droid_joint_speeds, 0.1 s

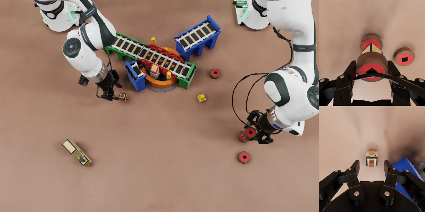R joints 25 19 11 -135 24 164 115, 444 -187 65, 6 25 -97, -98 21 0, 58. L joints -46 38 40 -107 -50 134 -84, 642 390 89, 8 -22 -97, 95 30 2, 52. Camera 859 22 1059, -33 -1 -94, 0 100 -1

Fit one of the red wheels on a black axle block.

[0.00, 0.00, 0.00, 0.00, 0.00, 0.00, 0.00, 0.34, 0.01, 0.04, -0.01, 0.02, -0.01, 0.00, 0.01, 0.87]
